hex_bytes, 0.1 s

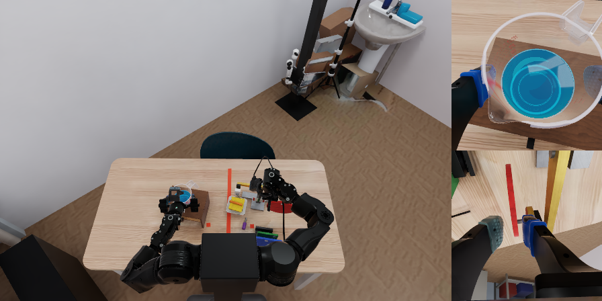R 184 1048 495, 22 97 10, 20 -14 97, 21. L -203 1089 512, -1 59 81, 100 -1 1, 87. Camera 1279, -1 82 57, 100 1 0

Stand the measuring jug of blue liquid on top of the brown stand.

800800800800800800C617E47F78188008008003F2
